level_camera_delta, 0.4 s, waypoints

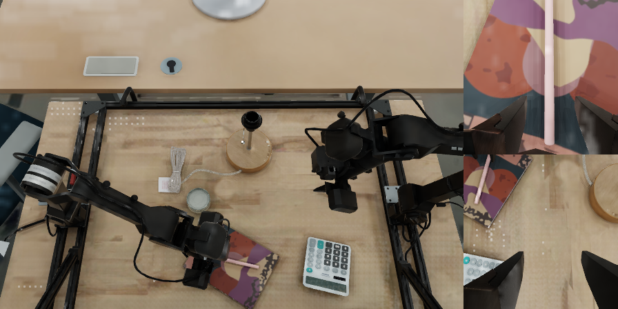R 200 799 320, -47 88 0, 1 0 100, 44. L -38 989 181, 46 88 -10, -22 1 -98, 38. Camera 1031, 0 90 43, 100 0 0

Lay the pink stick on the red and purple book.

R500500500500500500501 L481426504500500500503
